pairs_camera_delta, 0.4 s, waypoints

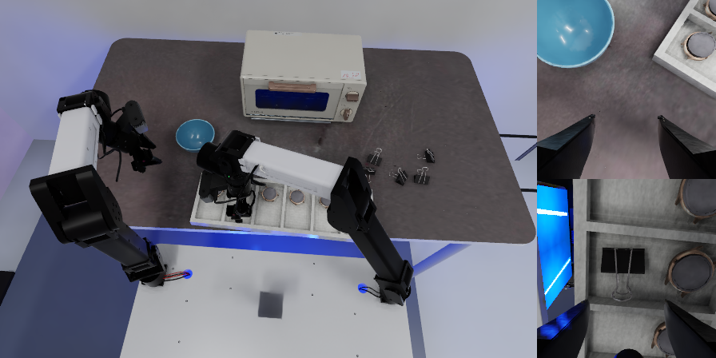R -69 63 863, 0 50 87, 3 -87 50, 58. L -303 -66 856, 41 25 88, 44 79 -43, 49. Camera 857, 2 -49 -87

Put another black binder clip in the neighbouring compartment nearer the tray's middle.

R: position x=+143 y=-46 z=+27 rotation rx=+0.7 ry=-1.0 rz=+0.9 grip=+1 | L: position x=+0 y=+0 z=+0 grip=+1
